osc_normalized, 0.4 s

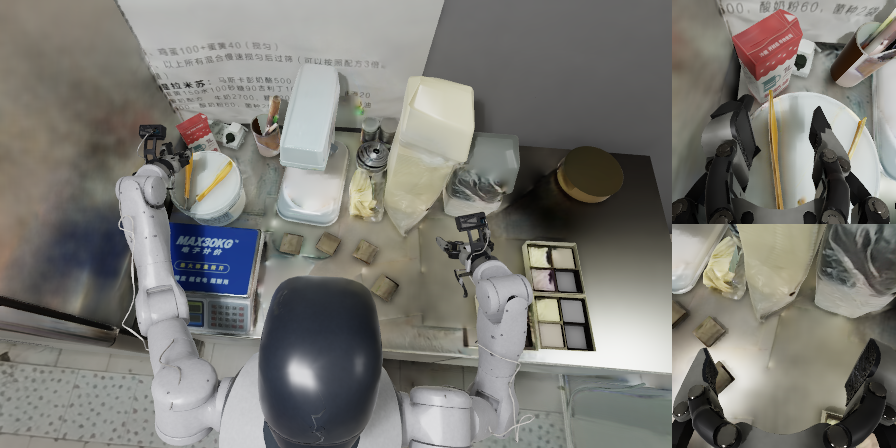R 459 -346 303, 79 21 -58, 27 -96 3, 121. L 676 490 260, 84 -3 -54, 3 -99 11, 47. Camera 55 -27 1302, 37 2 -93, 8 -100 1

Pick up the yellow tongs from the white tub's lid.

[0.000, 0.000, 0.000, 0.000, 0.000, 0.000, -1.00, 0.071, 0.044, -0.059, -0.006, 0.019, 0.020, 0.25]
